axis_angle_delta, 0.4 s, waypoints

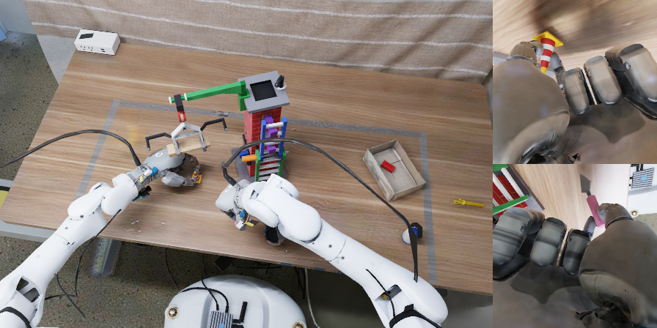R 392 -2 126, -8 -32 -95, -77 -59 26, 9, tips -44 -153 230, -43 -169 230, -20 -143 134, 1 -143 131, 21 -149 124. L 559 149 27, 2 -49 -87, 100 0 3, 10, tips -61 155 216, -61 174 217, -32 149 122, -11 151 120, 9 156 112. Camera 32 -62 1116, 47 6 -88, 12 -99 0

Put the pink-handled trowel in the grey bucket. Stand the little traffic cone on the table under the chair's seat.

right position: -0.7 0.3 -1.6; rotation: 0.12 0.74 -0.66 7.5; gripper: 0.0; middle: 0.0 0.0 0.0
left position: 0.2 -0.1 -1.1; rotation: -0.38 -0.77 -0.52 0.3; gripper: 0.0; thumb: 0.0 0.0 0.0
